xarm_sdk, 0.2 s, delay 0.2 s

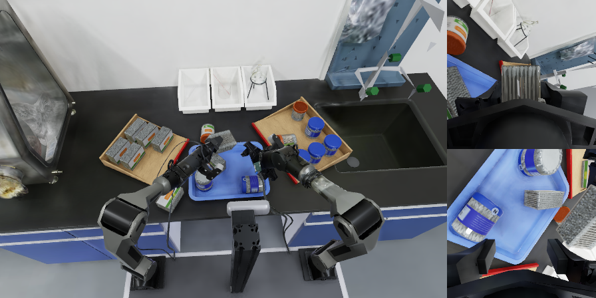R 329 -85 173, 43 34 -84, 60 59 54, 72. L 402 44 200, 75 -60 -27, -5 -46 89, 46. Camera -174 33 1032, 55 -2 -83, -5 -100 -1
right.set_servo_cartesian([328.6, -85.4, 173.1, 146.9, 3.0, 132.8])
right.set_gripper_position(721)
left.set_servo_cartesian([401.8, 44.5, 199.9, 107.2, -22.1, 44.6])
left.set_gripper_position(457)

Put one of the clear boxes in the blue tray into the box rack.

right.set_servo_cartesian([319.4, -88.8, 154.2, 144.7, 18.1, 147.3])
right.set_gripper_position(722)
left.set_servo_cartesian([427.3, 76.6, 211.7, 102.2, -3.0, 52.5])
left.set_gripper_position(282)
